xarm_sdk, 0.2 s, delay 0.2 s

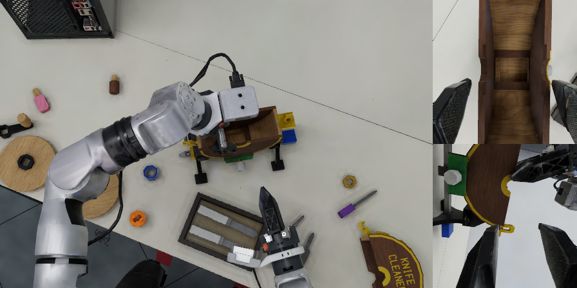R 291 -53 133, 79 61 4, -15 13 98, 33. L 379 49 137, 27 -39 -88, -85 -53 -2, 72. Camera 105 -38 942, 28 11 -95, 37 -93 0
right.set_servo_cartesian([291.5, -53.2, 132.5, 87.6, 11.2, 127.3])
right.set_gripper_position(338)
left.set_servo_cartesian([379.2, 49.0, 137.1, -178.5, -28.1, -58.5])
left.set_gripper_position(747)

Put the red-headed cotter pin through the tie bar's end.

right.set_servo_cartesian([291.3, -53.0, 132.8, 87.5, 11.2, 127.3])
right.set_gripper_position(346)
left.set_servo_cartesian([377.6, 48.3, 138.8, -179.7, -28.5, -58.0])
left.set_gripper_position(752)
